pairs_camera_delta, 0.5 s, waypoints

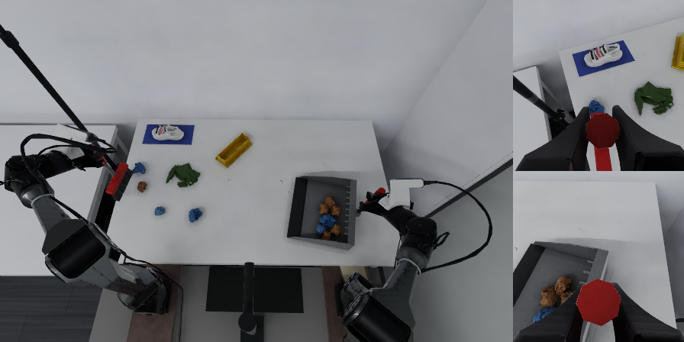R 346 75 848, -10 -31 94, 99 -1 10, 20. L -464 -57 833, 23 -29 93, 95 28 -15, 19. Camera 957, 0 -50 -87

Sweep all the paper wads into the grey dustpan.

R: position x=-93 y=-21 z=-15 rotation rx=+4.7 ry=-0.9 rz=+1.0 grip=-20 | L: position x=-2 y=+10 z=+19 rotation rx=-0.5 ry=+0.3 rz=+0.5 grip=-19
